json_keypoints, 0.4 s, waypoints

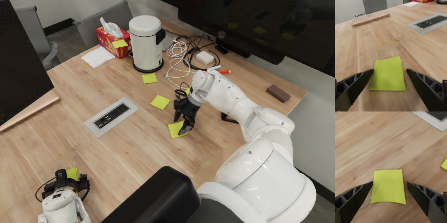R 387 -420 22, 14 46 -88, 86 -50 -13, 80. L 499 63 19, 71 -21 -67, -39 -91 -13, 80. Camera 9 12 815, 46 -44 -77, -69 -73 0
{"right": {"points": [370.8, -475.0, 127.1, 344.8, -395.0, 28.0, 430.0, -445.0, 15.4]}, "left": {"points": [413.9, 89.1, 99.3, 479.7, 18.1, 12.7, 518.9, 108.8, 25.3]}}

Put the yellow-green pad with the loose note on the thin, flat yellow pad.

{"right": {"points": [366.5, -470.1, 121.8, 342.3, -390.4, 22.1, 427.6, -440.6, 11.0]}, "left": {"points": [417.3, 96.3, 95.0, 483.4, 23.9, 9.7, 522.4, 114.8, 20.8]}}
